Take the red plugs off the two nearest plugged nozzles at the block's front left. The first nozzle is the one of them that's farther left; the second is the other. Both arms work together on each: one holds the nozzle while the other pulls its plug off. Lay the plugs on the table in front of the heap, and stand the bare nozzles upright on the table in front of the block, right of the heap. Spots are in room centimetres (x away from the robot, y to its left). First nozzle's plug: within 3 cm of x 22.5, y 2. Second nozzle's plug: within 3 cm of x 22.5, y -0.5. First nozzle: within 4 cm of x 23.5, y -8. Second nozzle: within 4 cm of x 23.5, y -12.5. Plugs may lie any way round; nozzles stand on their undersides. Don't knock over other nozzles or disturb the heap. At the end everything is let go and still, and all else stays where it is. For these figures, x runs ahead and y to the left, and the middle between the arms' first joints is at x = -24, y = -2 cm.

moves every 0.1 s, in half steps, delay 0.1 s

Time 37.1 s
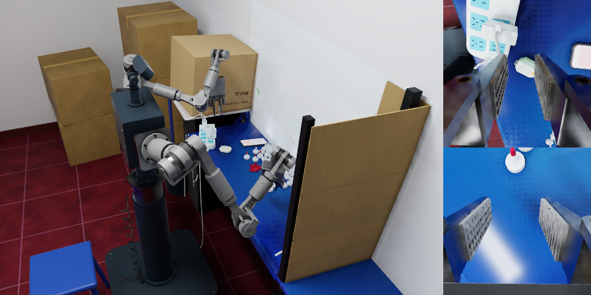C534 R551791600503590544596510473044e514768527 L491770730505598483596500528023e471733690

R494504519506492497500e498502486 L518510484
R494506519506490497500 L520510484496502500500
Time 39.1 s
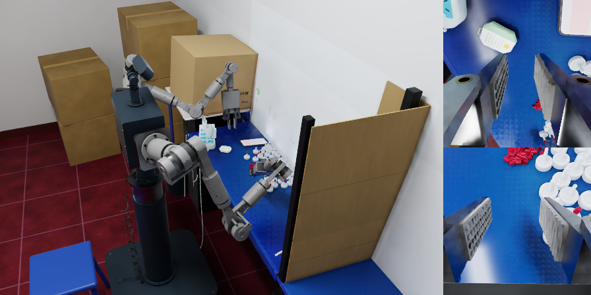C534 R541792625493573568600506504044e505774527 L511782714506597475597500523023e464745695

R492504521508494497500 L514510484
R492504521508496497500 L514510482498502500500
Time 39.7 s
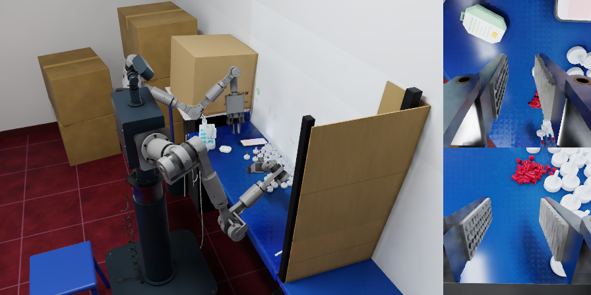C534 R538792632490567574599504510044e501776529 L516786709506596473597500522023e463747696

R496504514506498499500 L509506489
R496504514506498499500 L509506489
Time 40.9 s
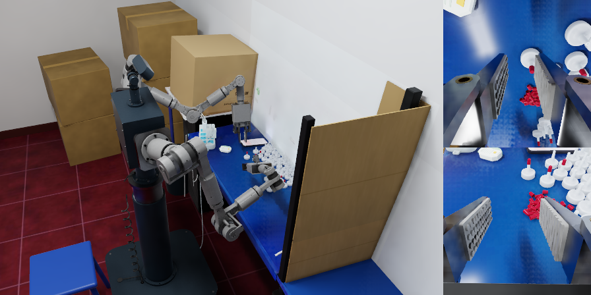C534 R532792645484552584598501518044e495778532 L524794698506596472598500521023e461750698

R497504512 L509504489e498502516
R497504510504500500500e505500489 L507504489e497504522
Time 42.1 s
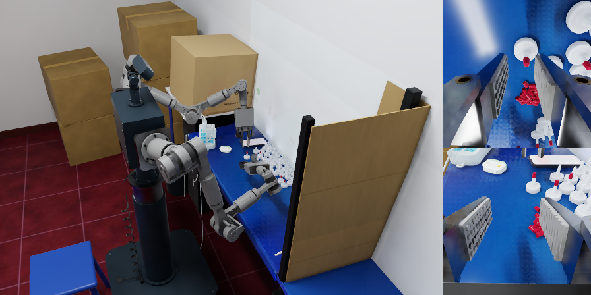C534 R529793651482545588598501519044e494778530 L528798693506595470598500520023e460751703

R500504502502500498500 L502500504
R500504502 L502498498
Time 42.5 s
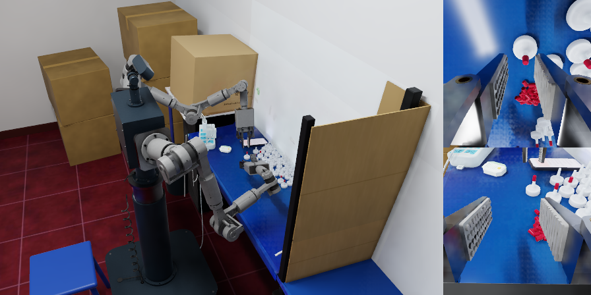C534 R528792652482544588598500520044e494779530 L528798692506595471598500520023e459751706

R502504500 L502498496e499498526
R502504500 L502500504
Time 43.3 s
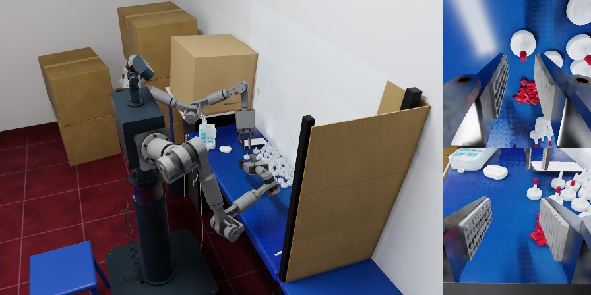C534 R528792654482542589598500520044e494778529 L529799691506595471598500520023e459750712

R502504496 L500496500
L500496500
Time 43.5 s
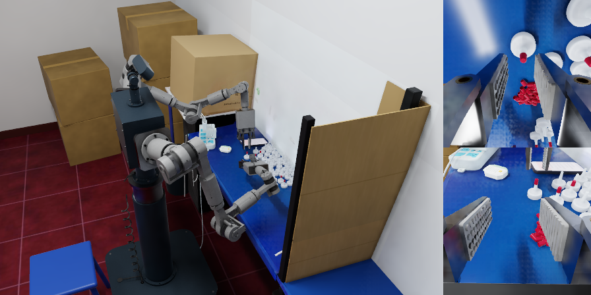C534 R528793654482542589598500520044e495778529 L529799691506595471598500520023e459750712

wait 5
L505512495498502500500e499500508
L508534487e494502519
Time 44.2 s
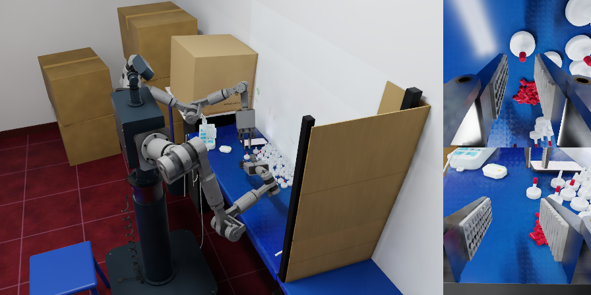C534 R528793653482542589598500520044e495778529 L530799691506595470598500520023e459750712

L505542491e492504521
L500524500e495502511
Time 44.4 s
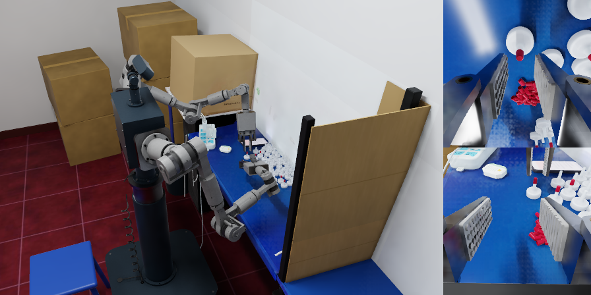C534 R528793653482542589598500520044e495778529 L531803689506595469598500519023e458751714

L498506502
hold
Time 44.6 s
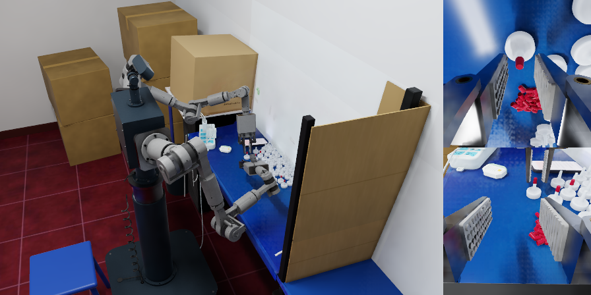C534 R528793653482542589598500520044e495778529 L531805689506595470598500519023e458751715

hold
hold
L500500500500500500476
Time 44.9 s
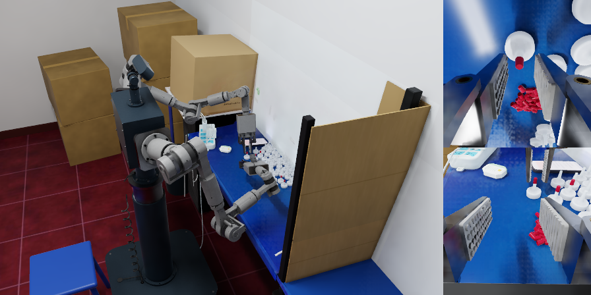C534 R528793653482542589598500520044e495778529 L531805689506595470598500519023e458751715

L500500500500500500476
L500500500500500500487
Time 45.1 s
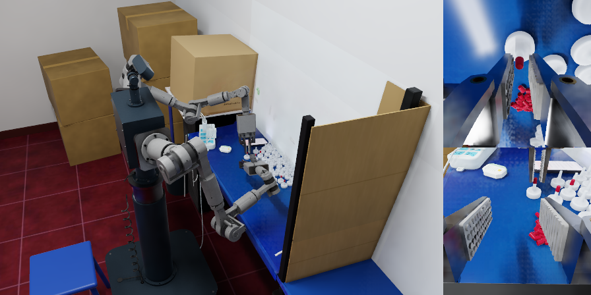C534 R528793653482542589598500520044e495778529 L531805689506595470598500519010e458751715

L500500500500500500494
L500500500500500500494
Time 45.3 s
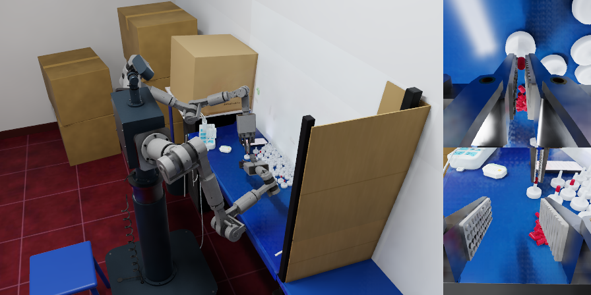C534 R528793653482542589598500520044e495778529 L531805689506595470598500519006e458751715

L500500500500500500494
L500488500
L500478500
L498462468
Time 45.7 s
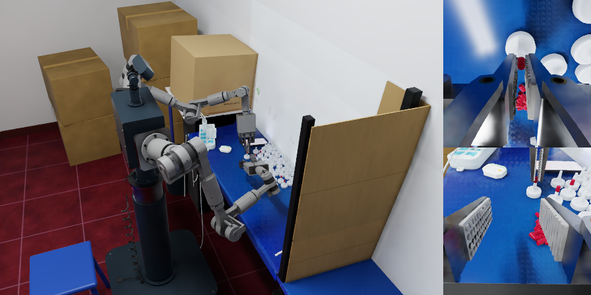C534 R528793653482542589598500520044e495778529 L530804689506595470598500520006e458751715

L492450433
L491448418e514484480
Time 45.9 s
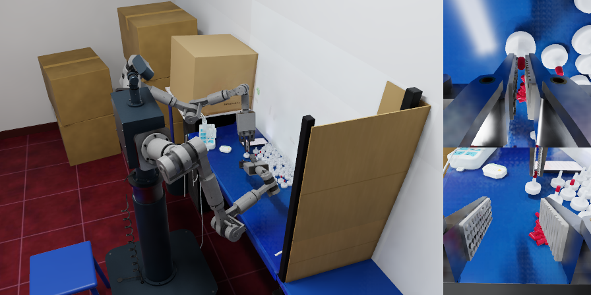C534 R528793653482542589598500520044e495778529 L530800685506595470598501520006e459750714

L491450418e516480486
L491452424
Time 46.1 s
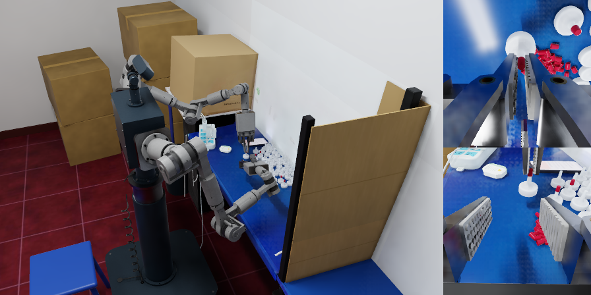C534 R528793653482542589598500520044e495778529 L529794676505595469598501520006e460748711

L491450420
L493462437
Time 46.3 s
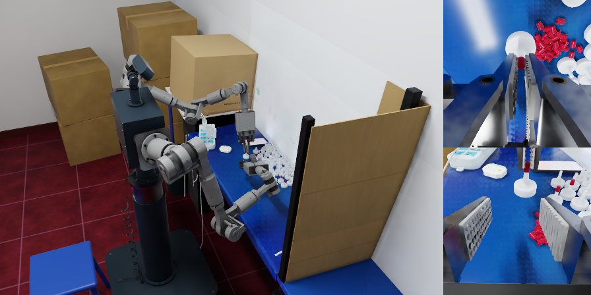C534 R528793653482542589598500520044e495778529 L528789668506595470598501521006e462747708

L495472453e516476502
L499486476e510482515
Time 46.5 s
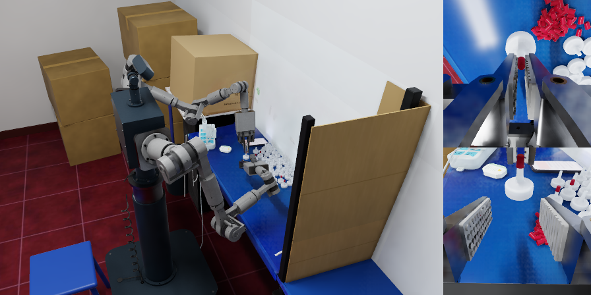C534 R528793653482542589598500520044e495778529 L527785661505595469598501520006e463745705

hold
hold
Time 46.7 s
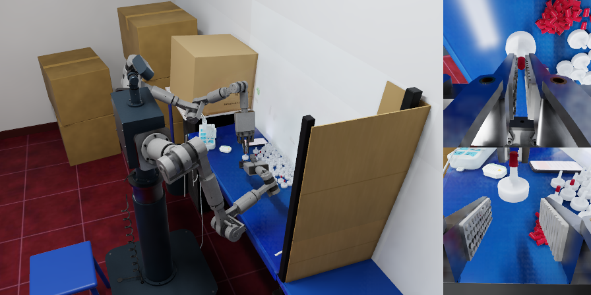C534 R528793653482542589598500520044e495778529 L526784660505595470598501520006e464743706

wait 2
R498494520e493500523
R490480553e482498566
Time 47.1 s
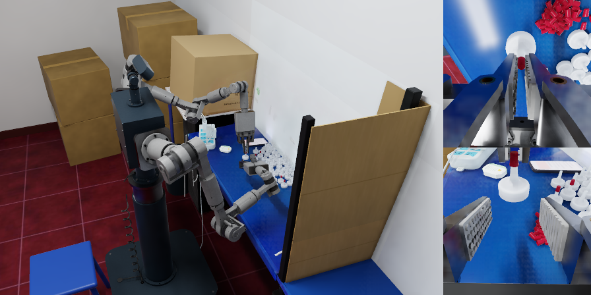C534 R528793654482542589598500520044e495778530 L526784660505595470598501520006e464743706

R485472563e479496576
R490480535e489498541
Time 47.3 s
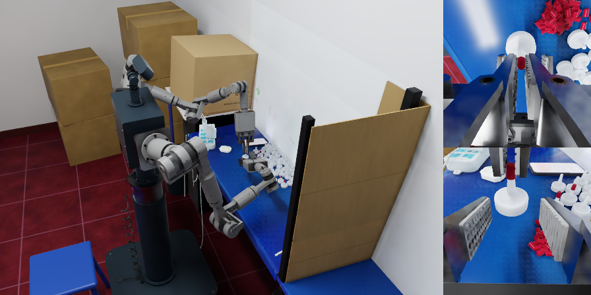C534 R527791660482543589598500520044e493778536 L526784660505595470598501520006e464743706

R497492508
hold
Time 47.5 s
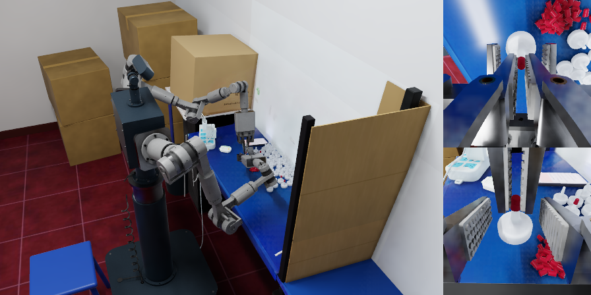C534 R526789663482542589598499520044e492778540 L526784660505595470598501520006e464743706

hold
hold
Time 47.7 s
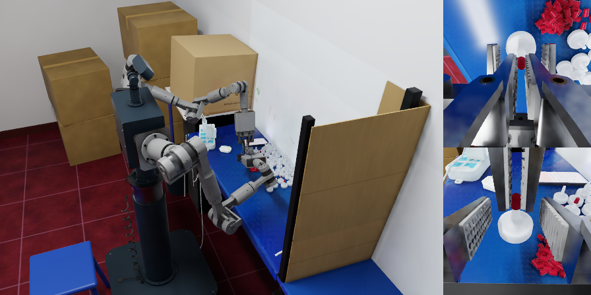C534 R526789663482542589598500520044e492778540 L526784660505595470598501520006e464743706

hold
R500502500500500500481
R500500500500500500481
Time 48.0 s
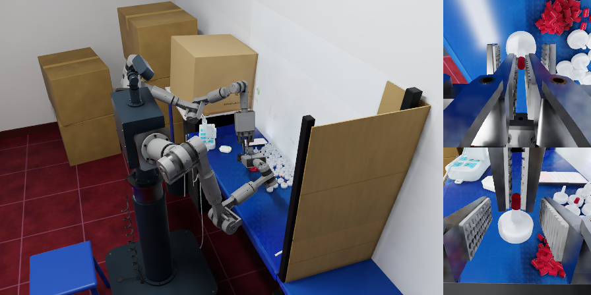C534 R526789663482542589598500520041e492778540 L526784660505595470598501520006e464743706

R500500500500500500486
R500500500500500500495
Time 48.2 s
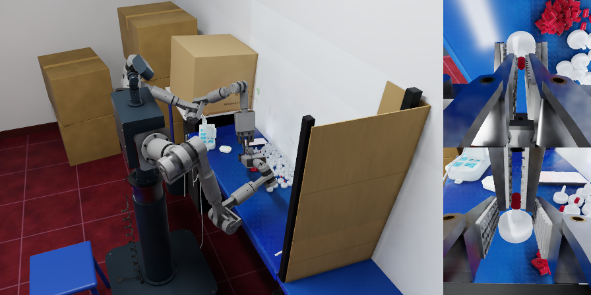C534 R526789663482542589598500520030e492778540 L526784660505595470598501520006e464743706

R500500500500500500495
R500500500500500500495
R500500500500500500505
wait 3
L500492500
L498488500
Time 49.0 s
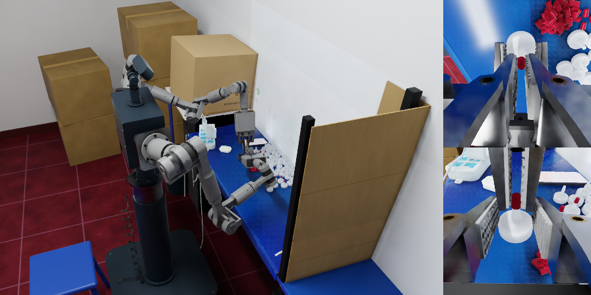C534 R526789663482542589598500520030e492778540 L526784660505595470598501520006e464743706

L500482500
L500478500e513476528
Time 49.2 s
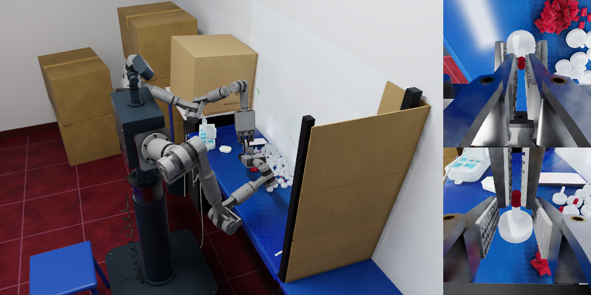C534 R526789663482542589598499520030e492778540 L527783660506595470598500519006e465742707

L502484500e509480527
L503496506
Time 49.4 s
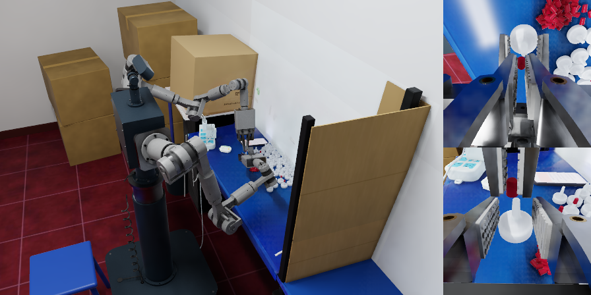C534 R526789663482542589598499520030e492778540 L526780660505595469598501520006e466740709

hold
hold
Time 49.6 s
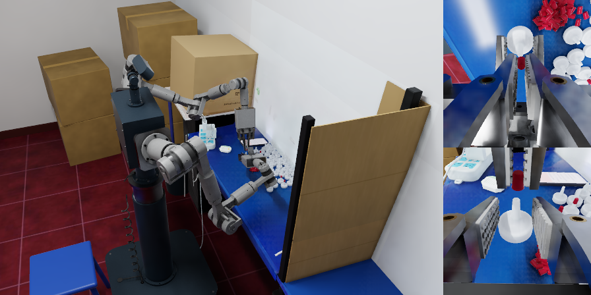C534 R526789663482542589598499520030e492778540 L527780660506595470598500520006e466740710

R505512493502506500500e485508492
R520544468504520502500e445524469
R532578435502534502500e401536448
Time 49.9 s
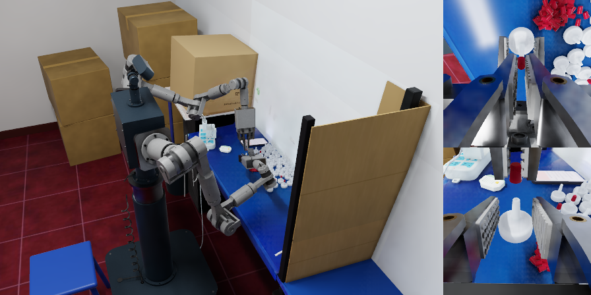C534 R527791661486541590599499516030e489779538 L527780660506595470598500520006e466740710

R537596408500544502500e378534440
R532588401498542502500e382522444
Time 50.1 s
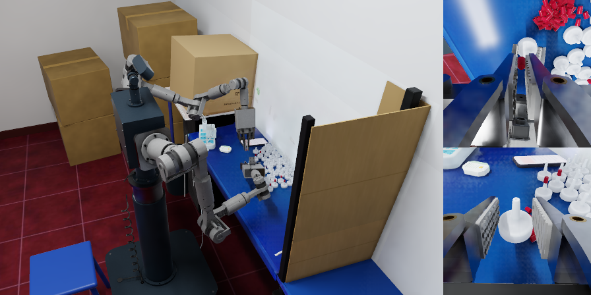C534 R532800653499540591600500502030e478783532 L527780660506595470598500520006e466740710

R517562425496528502500e420510463
R504526468498510502500e467502486
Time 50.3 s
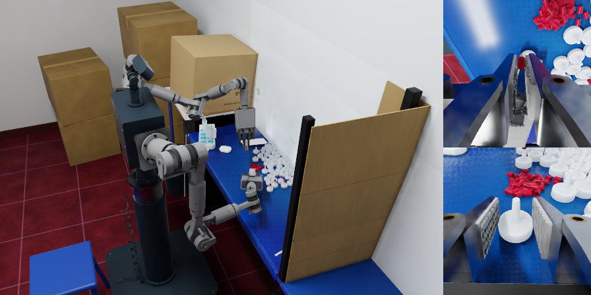C534 R535809644511541590599500488030e467785527 L527780660506595470598500520007e466740710

R499506494
hold
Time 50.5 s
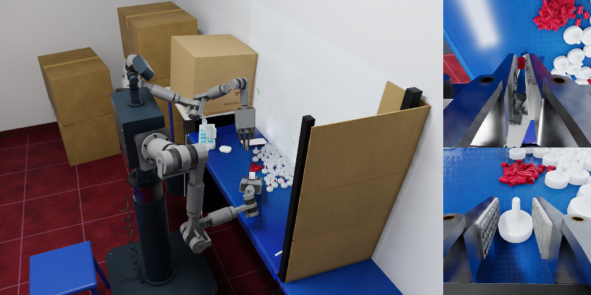C534 R535810642513542590599500485030e464785526 L527780660506595470598500520007e466740710

hold
hold
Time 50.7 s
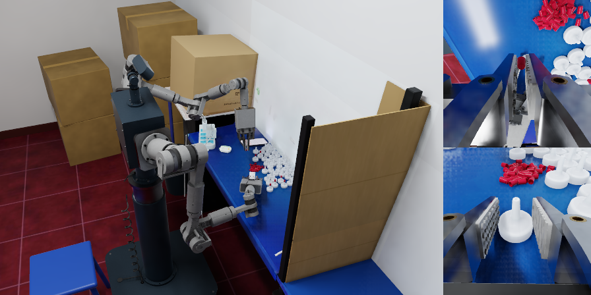C534 R535810641513541590599500485030e464785526 L527780660506595470598500520007e466740710

L502540500e490518503
L502628504e461558508
L489696511e437586509
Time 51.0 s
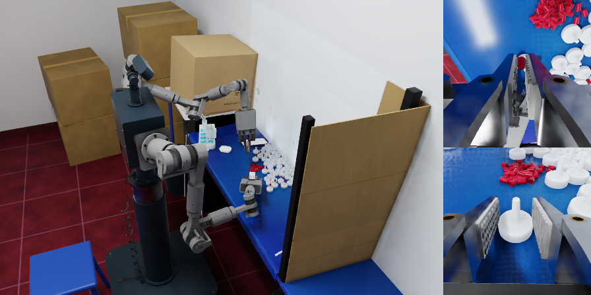C534 R535810641513541590599500485030e464785526 L528786660507595469598499520007e464743710

L477668511e445570506
L481578506e473532503
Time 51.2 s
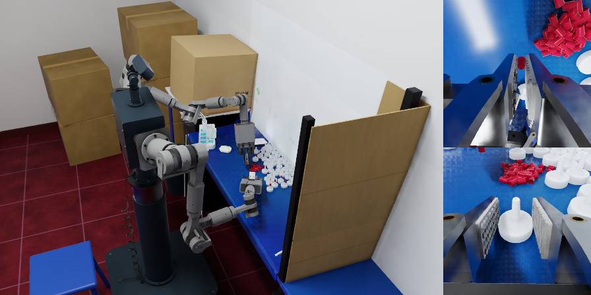C534 R535810641513541590599500485030e464785526 L527806661506595470598500520007e458750711

L494516503
hold
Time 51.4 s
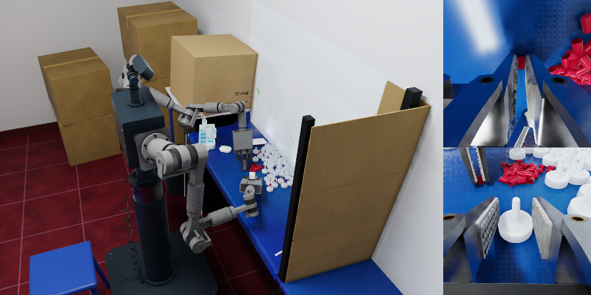C534 R535810641513541590599500485030e464785526 L525813662505595470598501520007e456754711

hold
hold
R500500500500500500516 L500500500500500500516
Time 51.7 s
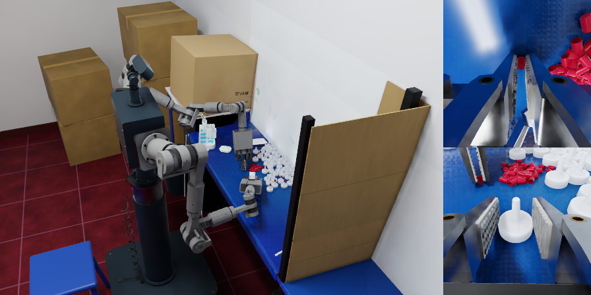C534 R535810641513541590599500485030e464785526 L525812662505595470598501520007e456754711

R500500500500500500516 L500500500500500500516
R500488500500500500513e526498465 L500490500500500500515
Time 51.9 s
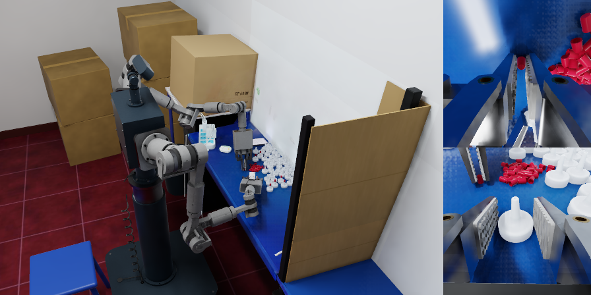C534 R535810641513542590599500485037e465785525 L525812662505595470598501520012e456754711

R500478500e535498456 L500478500500500500505e511480523
R486464520498488498500 L517462526e523462541
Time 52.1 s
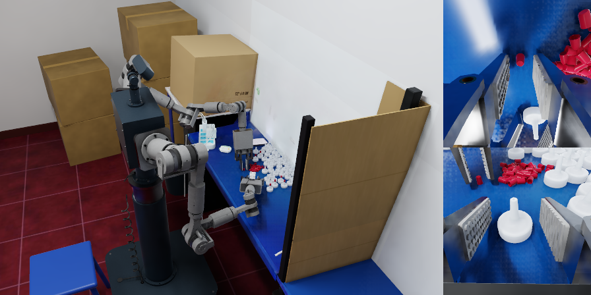C534 R535809641513542590599501485044e467785523 L525811661505595470598501520021e456753712

R475450545500480498500 L535452562
R473444555500478498500e579486513 L544446572
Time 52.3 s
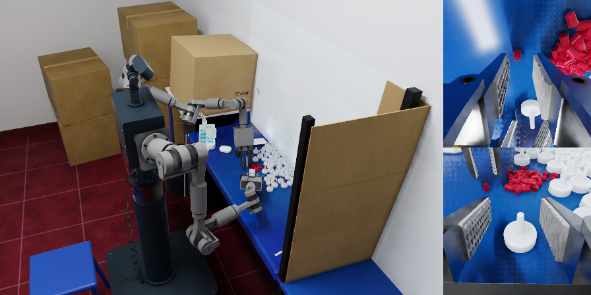C534 R533805644509542590600501490044e473784522 L527807665505595469598501519021e459749716

R472448553500476498500e583482512 L545448568
R472452551500476498500 L543450567
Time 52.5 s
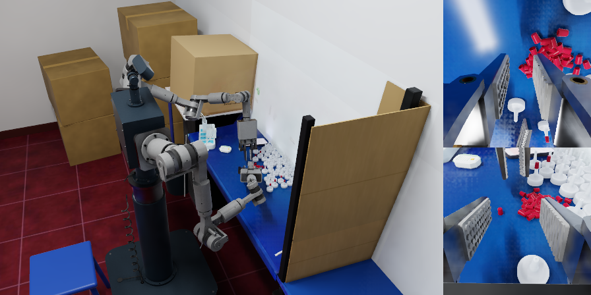C534 R530799650501542591600500498044e480783524 L532801672506595470598500519021e462744720

R472450553500478500500 L543450567
R477460544500476500500 L534460554e521448525
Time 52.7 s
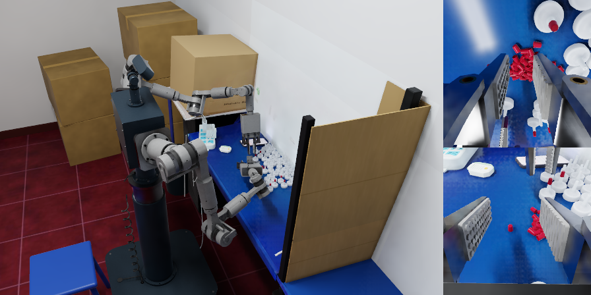C534 R527794655493542590600500507044e487781527 L536796679506595470598500520021e464738722

R484468532502476498500e568472524 L526470539e516458520
R496484516500488498500e541482509 L514486522
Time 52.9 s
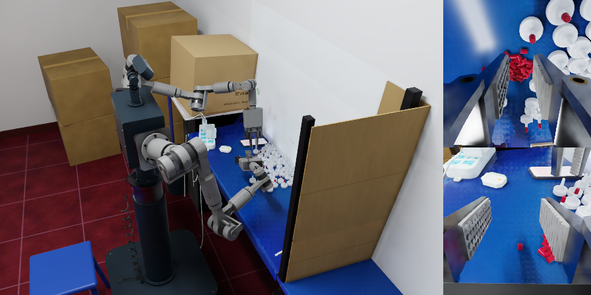C534 R524789660483541589598500518044e495778531 L539792685505595470598501520021e467733725

R502496504 L503494506
L500500500
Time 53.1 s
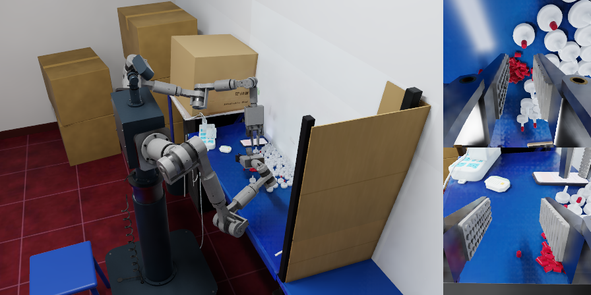C534 R524789661482542589598499520044e497777531 L540791686506595470598501520021e467732726

hold
hold
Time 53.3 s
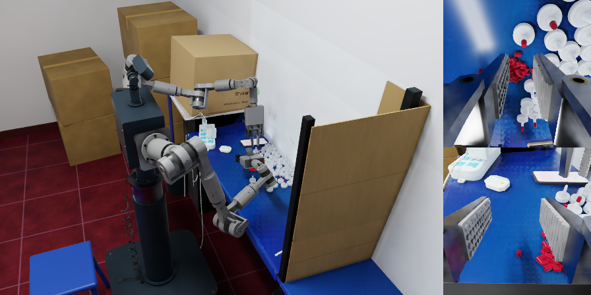C534 R524789661482542589598499520044e497777531 L540791686506595470598501520021e467732725

L507526495e500512484
L516580488e495534453
L506594481e492540447
